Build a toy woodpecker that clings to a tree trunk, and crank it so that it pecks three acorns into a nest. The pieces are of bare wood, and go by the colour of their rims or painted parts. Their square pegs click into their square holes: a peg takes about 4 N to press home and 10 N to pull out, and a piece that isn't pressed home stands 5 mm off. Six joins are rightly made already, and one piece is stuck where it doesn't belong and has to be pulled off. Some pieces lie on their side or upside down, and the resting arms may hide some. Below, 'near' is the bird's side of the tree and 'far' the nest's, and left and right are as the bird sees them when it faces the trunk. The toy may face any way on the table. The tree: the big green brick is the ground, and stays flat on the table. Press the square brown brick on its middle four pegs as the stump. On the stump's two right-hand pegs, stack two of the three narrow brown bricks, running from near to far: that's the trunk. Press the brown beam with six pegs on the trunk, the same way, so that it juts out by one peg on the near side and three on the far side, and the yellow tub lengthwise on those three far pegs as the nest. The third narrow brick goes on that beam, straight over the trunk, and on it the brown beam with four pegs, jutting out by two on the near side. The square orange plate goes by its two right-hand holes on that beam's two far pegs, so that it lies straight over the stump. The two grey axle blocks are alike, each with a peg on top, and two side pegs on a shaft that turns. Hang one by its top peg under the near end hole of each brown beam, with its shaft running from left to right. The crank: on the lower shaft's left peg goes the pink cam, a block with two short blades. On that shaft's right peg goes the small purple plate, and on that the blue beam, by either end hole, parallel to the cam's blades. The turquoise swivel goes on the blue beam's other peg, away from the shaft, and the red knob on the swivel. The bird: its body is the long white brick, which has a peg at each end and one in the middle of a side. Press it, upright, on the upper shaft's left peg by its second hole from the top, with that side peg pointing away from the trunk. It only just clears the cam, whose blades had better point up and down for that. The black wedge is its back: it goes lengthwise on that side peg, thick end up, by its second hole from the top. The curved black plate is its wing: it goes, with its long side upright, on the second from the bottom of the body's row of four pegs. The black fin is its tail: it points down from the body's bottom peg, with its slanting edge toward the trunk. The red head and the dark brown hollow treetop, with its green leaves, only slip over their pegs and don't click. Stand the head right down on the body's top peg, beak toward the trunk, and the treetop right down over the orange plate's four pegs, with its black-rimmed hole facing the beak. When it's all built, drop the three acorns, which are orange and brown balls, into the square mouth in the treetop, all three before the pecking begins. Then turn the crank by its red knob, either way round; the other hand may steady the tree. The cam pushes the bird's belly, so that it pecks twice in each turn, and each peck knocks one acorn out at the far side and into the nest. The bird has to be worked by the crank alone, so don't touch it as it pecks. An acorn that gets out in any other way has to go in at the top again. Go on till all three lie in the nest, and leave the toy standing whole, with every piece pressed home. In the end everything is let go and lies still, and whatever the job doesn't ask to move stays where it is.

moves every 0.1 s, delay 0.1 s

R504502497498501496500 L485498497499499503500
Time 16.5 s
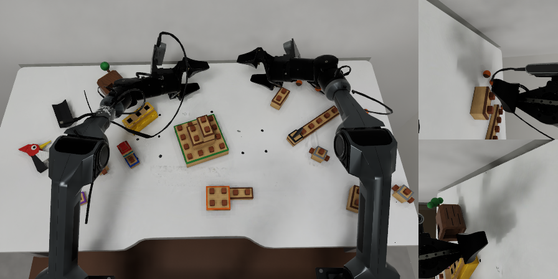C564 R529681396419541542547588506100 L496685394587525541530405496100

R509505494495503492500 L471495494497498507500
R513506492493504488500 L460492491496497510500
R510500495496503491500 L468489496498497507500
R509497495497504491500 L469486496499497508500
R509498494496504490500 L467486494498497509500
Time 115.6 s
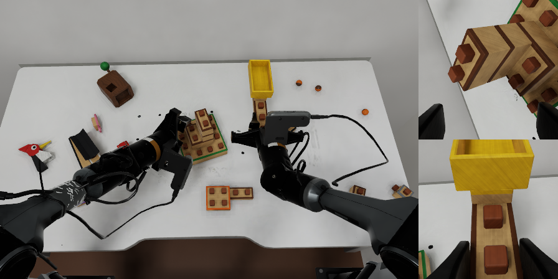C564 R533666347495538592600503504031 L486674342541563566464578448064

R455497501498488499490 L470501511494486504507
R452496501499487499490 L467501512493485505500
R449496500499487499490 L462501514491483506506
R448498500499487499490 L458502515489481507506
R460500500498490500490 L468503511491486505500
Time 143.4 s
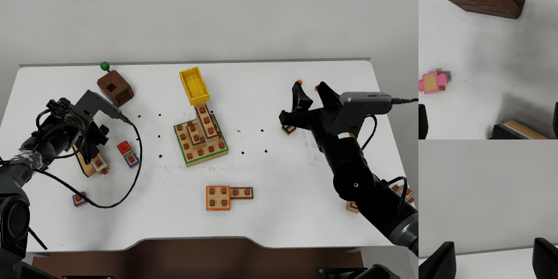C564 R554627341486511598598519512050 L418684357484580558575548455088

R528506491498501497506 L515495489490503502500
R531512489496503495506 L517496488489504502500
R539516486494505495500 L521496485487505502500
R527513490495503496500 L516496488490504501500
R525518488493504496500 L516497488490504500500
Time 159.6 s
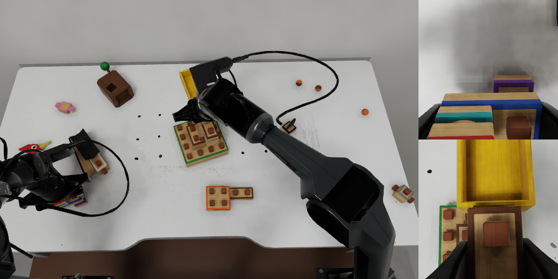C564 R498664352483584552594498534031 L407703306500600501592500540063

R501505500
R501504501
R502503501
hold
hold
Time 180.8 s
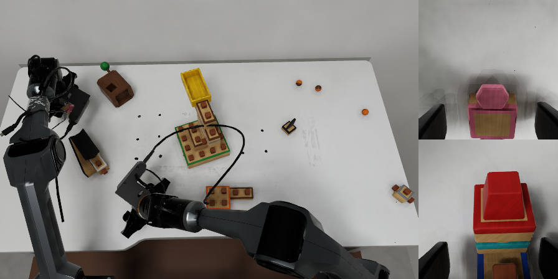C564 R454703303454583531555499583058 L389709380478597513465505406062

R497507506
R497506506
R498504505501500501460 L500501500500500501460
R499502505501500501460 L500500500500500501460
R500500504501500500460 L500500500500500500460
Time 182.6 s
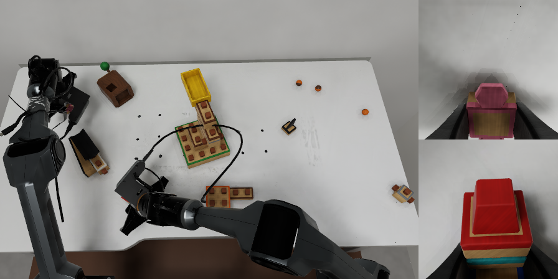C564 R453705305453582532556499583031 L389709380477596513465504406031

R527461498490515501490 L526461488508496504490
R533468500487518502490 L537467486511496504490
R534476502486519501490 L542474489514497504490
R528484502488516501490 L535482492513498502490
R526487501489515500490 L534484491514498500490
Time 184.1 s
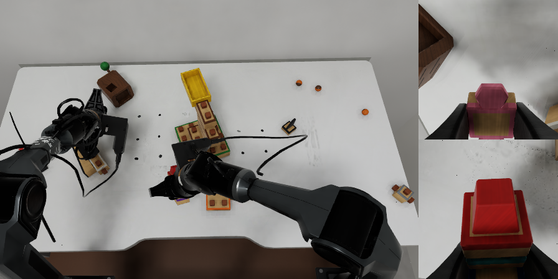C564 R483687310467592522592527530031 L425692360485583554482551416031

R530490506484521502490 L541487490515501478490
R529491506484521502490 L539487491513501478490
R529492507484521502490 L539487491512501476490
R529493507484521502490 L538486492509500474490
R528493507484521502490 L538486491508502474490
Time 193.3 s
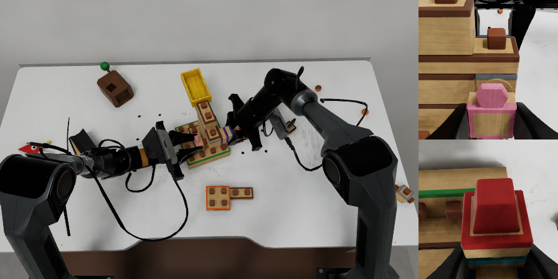C564 R515689343455587483535500406031 L495682338589527536537502407031

L501498496
L500498496
L500498496
L500498497
L500498497
L500499499
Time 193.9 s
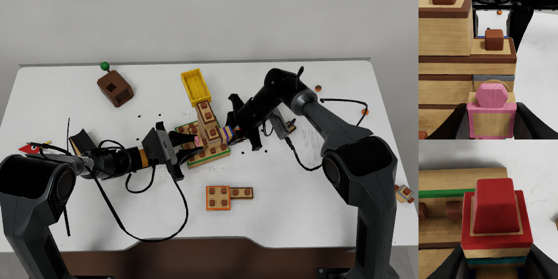C564 R515689343455587483535500406031 L495682338590527536537501407031

hold
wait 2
L500499500
L501499500500502499490
L502499501
L503500502
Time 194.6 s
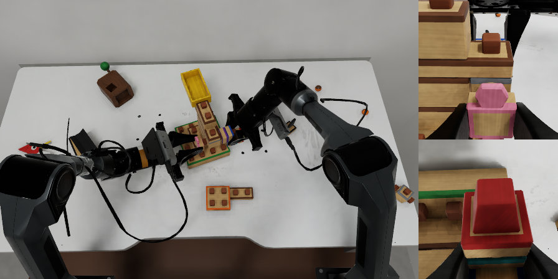C564 R515689343455587483535500406031 L496681337590526535536501407031

L505501502
L506501503
L505501502
L504501502
L503501501
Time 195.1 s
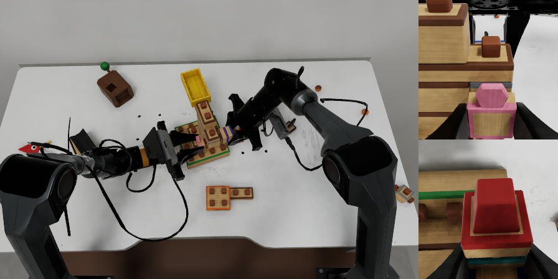C564 R515689343455587483535500406031 L496681338590525535535502406031

L503501501
L503501501
L503501501
L503501501
L502500501
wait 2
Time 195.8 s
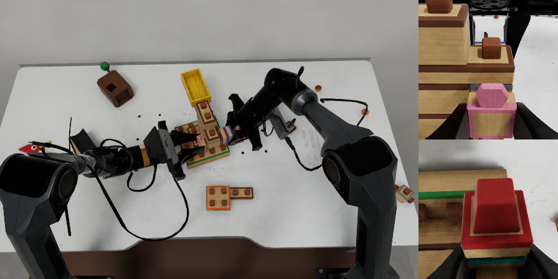C564 R515689343455587483535500406031 L497681338591525534535501406031

hold
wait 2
R487495493498500504490 L503497499501501499490
R474491486496499507490 L506494499501502498490
R469490484496499508490 L507493498501502497490
R463488478495497509490 L510491495501503496490
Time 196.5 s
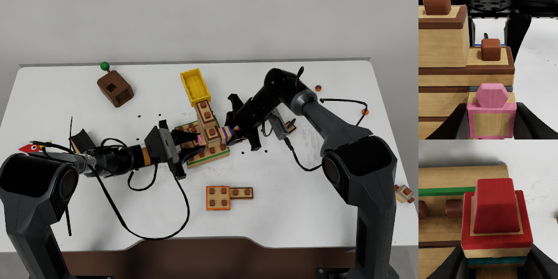C564 R514689343453586482534499406031 L497681338591525534535501406031

R458485473494495509490 L514489491502504495490
R459486474494495509490 L514489492502504496490
R461487474494496510490 L514488493502504497490
R461486474495496509490 L513489493502505496490
R461486474495497508490 L513490494502506496490
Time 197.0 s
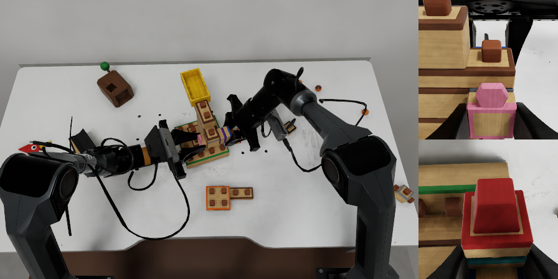C564 R513689343452585481533498406031 L497681338591525534535501406031

R461486474496496507490 L513490493502505495490
R461485475497495506490 L513490493503504495490
R461485476497495507490 L513489493503504495490
R461485476497495508490 L514488493503504496490
R473488482498495505490 L509491494502503497490
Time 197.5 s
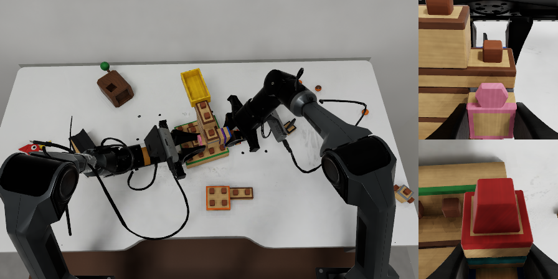C564 R513689342451585481533498405031 L497681338591525533535500406031

R483491488499496503490 L505493495502502498490
R489493491500496502490 L503495495502502499490
R494494494501497501490 L501496496
R498495496502497500490 L499497496502501500490
R501497498502497499490 L498498496
R504497500502497498490 L497499496
R506498501502498498490 L496499497501500500490
R508499502502498498490 L495499497
R510499503502499498490 L495500497
R512500504503499497490 L494501497500500501490
R510500503502499497490 L495501498
R508500502502499497490 L497501498
R508499502502499497490 L497501498
R508499502502499498490 L496500498
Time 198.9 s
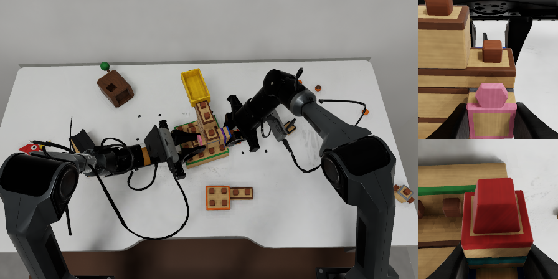C564 R513689342452586481533498406031 L497681338591525533534500406031

R508499502502499498490 L496500498
R508499502502499498490 L496501498
R508500502502499498490 L497501498
R507499502502499498490 L497500498
R507499502 L497501499
R507500502 L497501499
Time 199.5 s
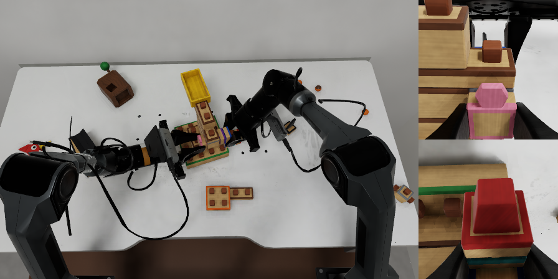C564 R513689342453586482534499406031 L497681338591525533534500406031

R506500503 L498500499
R506500502 L498500499
R506500503 L498500499
R504500502 L501500500
R501500501 L503501501
R502500501500501499516 L503501501500499500517
R502500502500501500516 L502500502500499500517
R501500502500501500513 L501500502500499500514
R497500500 L501500503
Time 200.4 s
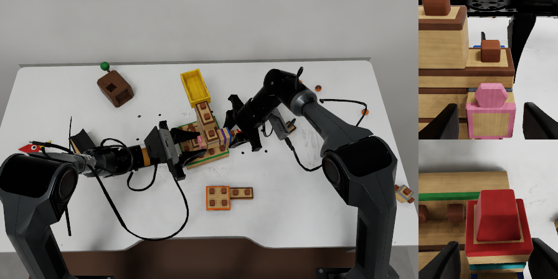C564 R515689343455588483535499406045 L497681337591526533534501406045

R494500497 L501501502
R493500497 L501501502
R499489499501500501500 L487498498
R506479501502501502500 L473494493
R506480500 L475495493
R510480498501502500500 L470492496500497500500
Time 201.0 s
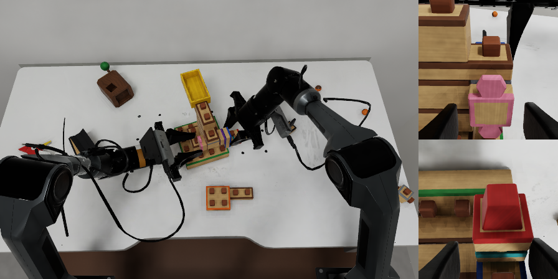C564 R516686344454588486534502406045 L493680336590526534535501406045

R513481497501503499500 L466490499501494501500
R515480495501504498500 L461488500501492501500
R518486481499505496507 L462489510501489502500
R520494467497506494507 L466490519501487502500
R520499461496507493500 L469492525501486503500
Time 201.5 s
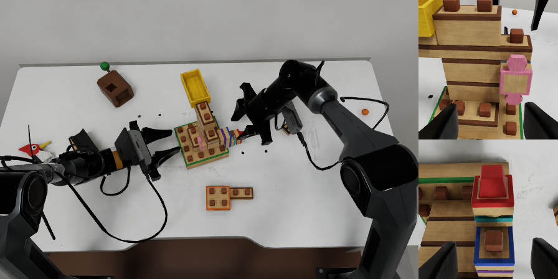C564 R521677342455589491528505404049 L479676338586527544544504410046

R517506460498508492507 L471494529500484503500
R513511461499509492507 L473494533501483503500
R510516459499509491500 L473493536501482502500
R506513472499506494500 L480494527501487501500
R505516473500507494500 L478493529502486502500
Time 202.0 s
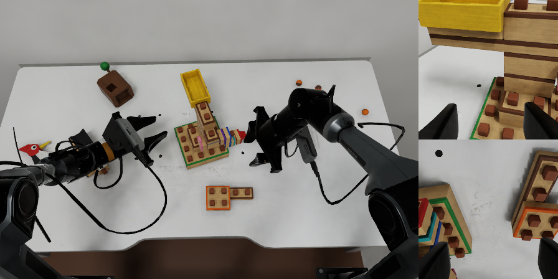C564 R528679326464593494518500402058 L470674347575530559560508420046

R505519470500507494500 L475492534502484503500
R504519471500507494500 L476492532503485503500
R503521474499506494500 L476492532503486503500
R501521478499505494500 L478492529502487502500
R501519481499504495500 L480493525502489502500
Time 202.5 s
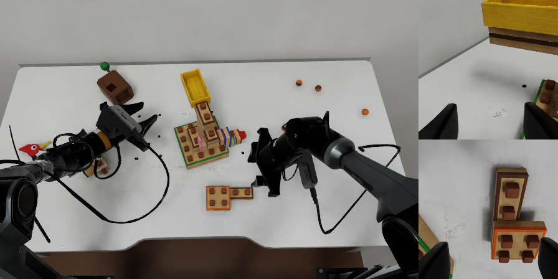C564 R529685315470595497509499400058 L462672358562531572573512432046

R500519486500504496500 L482495522501491501500
R499518490500503497500 L484496519501492501500
R499517492500502498500 L486497517501493501500
R499515493499502498500 L487499514500494501500
R499514494 L488500513500495501500
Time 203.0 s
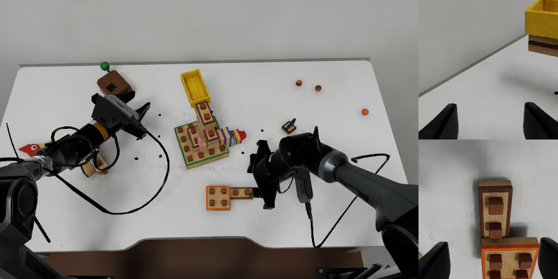C564 R529691311474596499503500400058 L457670364554531578579515440046

R499515495 L489501512500496501500
R499516496 L489501511500496501500
R499517496498499498500 L488501511500496501500
R499515495498499498500 L489501510500496500500
R500512495498499498500 L491501509500497500500
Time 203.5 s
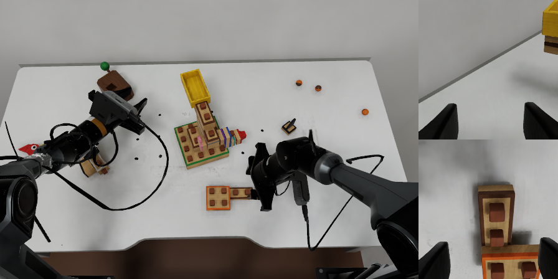C564 R528694311474597500502501400058 L455669367551531580580516443046

R501510494498499498500 L493502507
R501509495497499498500 L494502506
R501508495497500499500 L495502505
R501508495 L495502505
R501507495 L495502505
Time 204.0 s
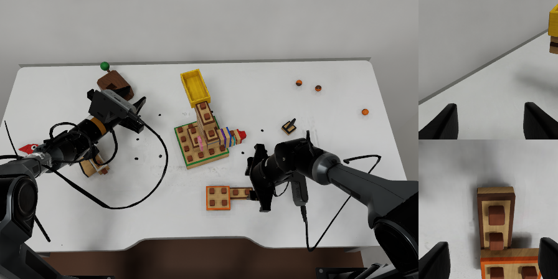C564 R528695311475597500503501400058 L454669368550531581581516444046

R501506496 L495501504
R501504497 L497501502
R500502498
hold
hold
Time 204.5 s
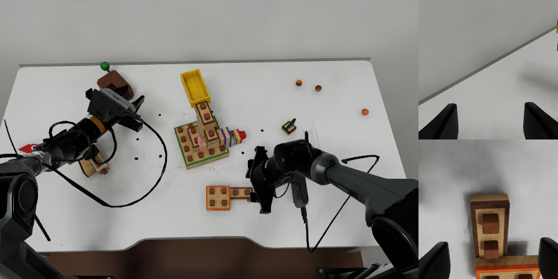C564 R528696310476597498502499400058 L453670369549531581582516445046

hold
hold
R496508501
R494515501
R494515501501499500500
R495514501
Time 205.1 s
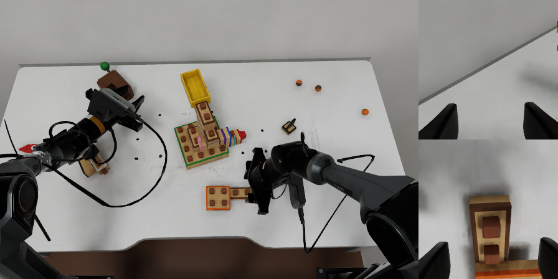C564 R527699310476597498502498400058 L453670369549531581582516445046

R496512501
R496511501
R498508500
R498507500
R498507500
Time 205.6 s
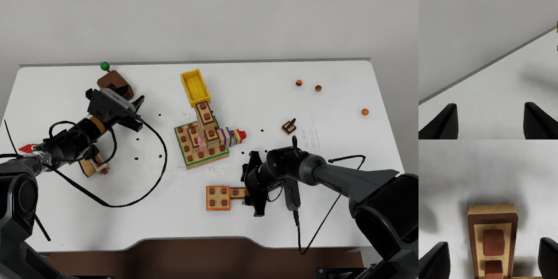C564 R526704310476597498503499400058 L453670369549531581582516445046

R498508500
R498508500
R498507500
R498504501500500500460
R499502501500500500460
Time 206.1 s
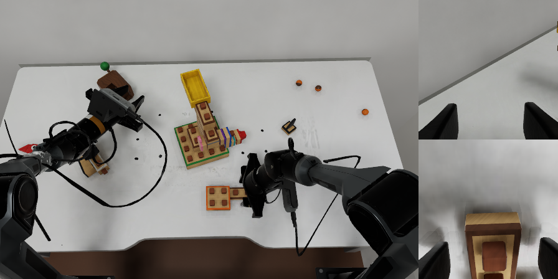C564 R525707310476597498503499400051 L453670369549531581582516445046

R500500500500500500460
R499499501501500500470
R499500501501500500470
R500500501500500500470
hold
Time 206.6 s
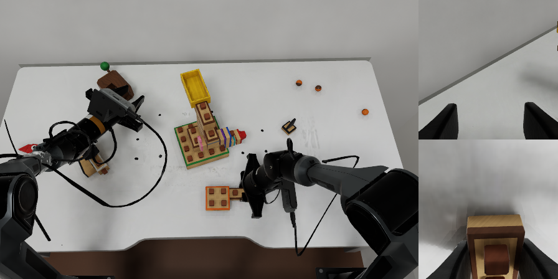C564 R525708310476597499503499400031 L453670369549531581582516445046

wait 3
R501486500
R503471499
R515466499500497500490
R527466501501494500490
R537471502502492500490
R528480500501493500490
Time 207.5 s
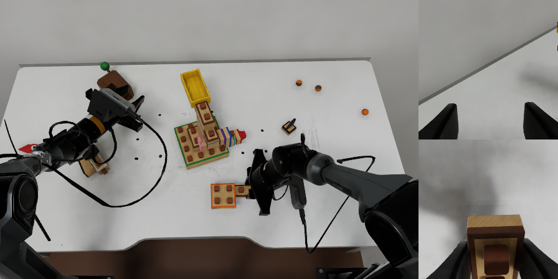C564 R529699310476597498505499400031 L453670369549531581582516445046

R531486496500493499490
R536488495500492499490
R543487495500491499490
R532489496501492499490
R532490495500492499490
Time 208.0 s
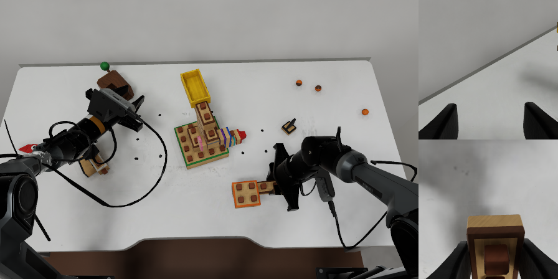C564 R543694310476597497513500401031 L453670369549531581582516445046

R537490495500491499490
R544489494500490499490
R533492494500491499490
R533492494500491500490
R536492494500490500490
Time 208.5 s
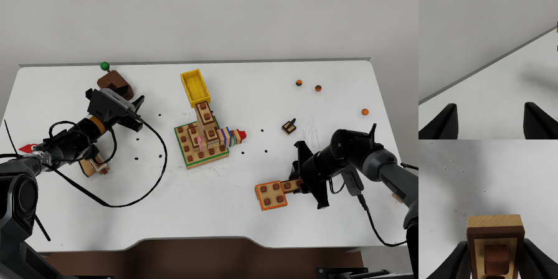C564 R557691310477597495523500403031 L453670369549531581582516445046

R543491495500489499490
R532492495500491499490
R533491497501491499490
R537490499501491499490
R544490499502489499490
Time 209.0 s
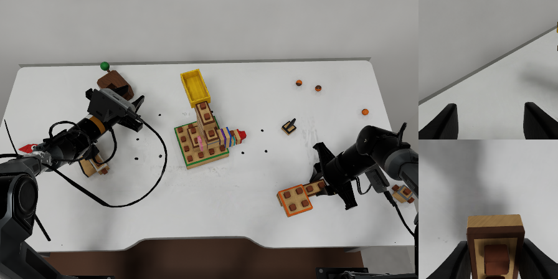C564 R571690309478597491533499406031 L453670369549531581582516445046

R532492499501491499490
R532493498501490499490
R536494498500490499490
R544494498499489499490
R533495497499491499490
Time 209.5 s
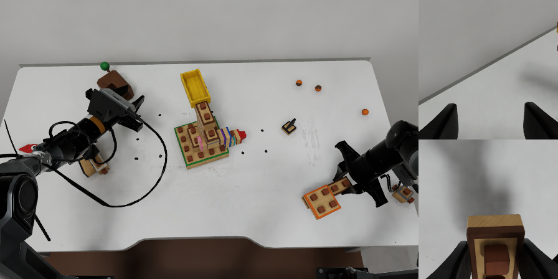C564 R586688309479597491544501410031 L453670369549531581582516445046

R533496497499491499490
R537496496499491500490
R544496497499490500490
R533496497499492499490
R533497496499492499490
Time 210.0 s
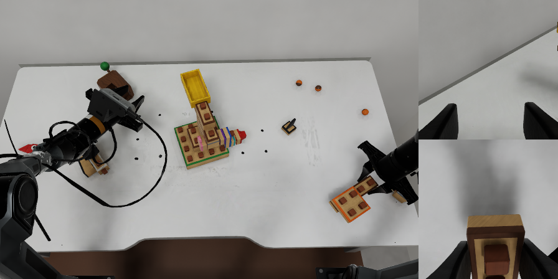C564 R601688309481598489553501415031 L453670369549531581582516445046

R537497496499492499490
R540497496500491500490
R543499496500490499490
R543500496501491498490
R532499496500493498490
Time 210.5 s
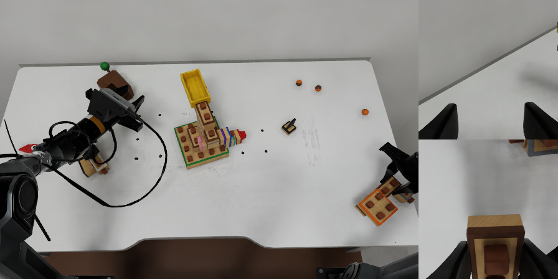C564 R614688308483598488561501420031 L453670369549531581582516445046

R529500496500494498490
R526502497499495499490
R523502497499495499490
R519504497499496500490
R515504497498496501490
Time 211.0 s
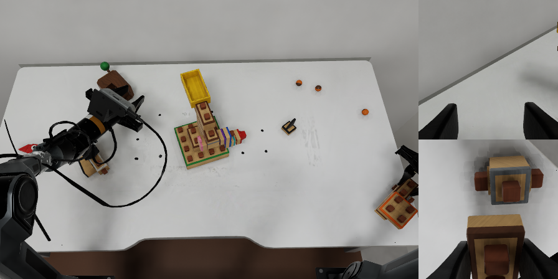C564 R626690308485598487567500426031 L453670369549531581582516445046

R514505498498497501490
R512503498498497501490
R508503497
R505503497
R503504498
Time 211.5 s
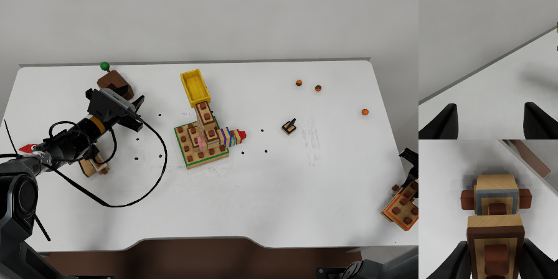C564 R630694308484598485569501428031 L453670369549531581582516445046

R504505498
R504505499
R504503499
R503501498
R502500497
